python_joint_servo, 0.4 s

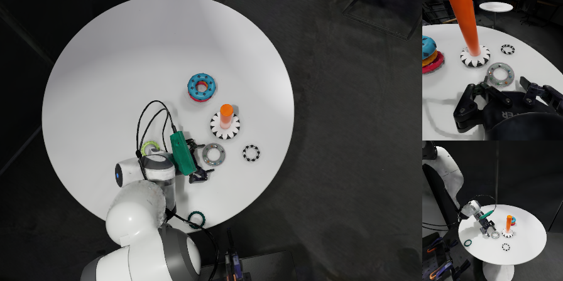R joints 16 41 -12 -119 -70 133 -30, 544 -114 22, 10 -78 -62, -99 -15 2, 88. Camera 323 -88 1294, 21 -4 -98, -20 -98 -1
arm.servo_j([0.280, 0.716, -0.203, -2.069, -1.218, 2.321, -0.520])
arm.gripper.move(0.088)

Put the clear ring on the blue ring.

arm.servo_j([0.271, 0.750, -0.228, -2.047, -1.271, 2.365, -0.478])
